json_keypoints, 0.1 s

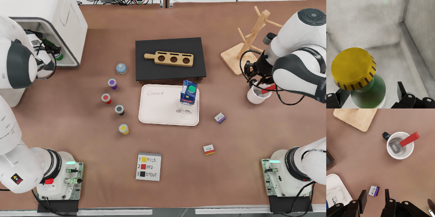R 308 -335 263, 0 0 -100, -49 -87 0, 36. L 603 615 116, 67 -13 -73, -21 -98 -1, 80. Camera -96 26 1037, 35 1 -94, -1 -100 -2
{"right": {"points": [308.1, -335.4, 383.2, 322.0, -311.2, 263.3, 294.6, -359.5, 263.2]}, "left": {"points": [523.1, 631.5, 203.5, 592.7, 566.4, 115.0, 613.4, 664.4, 116.0]}}

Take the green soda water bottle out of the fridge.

{"right": {"points": [308.2, -335.4, 383.2, 322.1, -311.1, 263.2, 294.7, -359.5, 263.2]}, "left": {"points": [525.8, 637.2, 190.7, 594.1, 572.3, 101.1, 614.5, 670.2, 101.6]}}
